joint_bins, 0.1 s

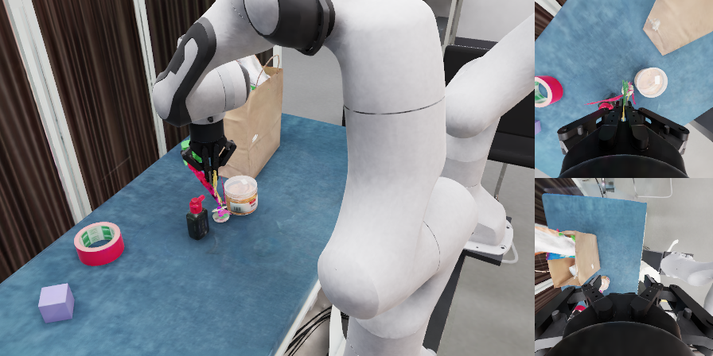R joints -2 -38 -2 -139 -1 101 35, 349 -282 392, -1 0 -100, -99 -11 1, 85. L joints -19 13 -8 -127 3 140 -34, 493 6 140, 0 -1 -100, -63 -78 0, 3. Camera -86 735 764, 42 -71 -57, -87 -49 -2

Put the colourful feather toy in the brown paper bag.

129 128 128 128 128 128 128 255 128 124 128 130 127 122 132 0
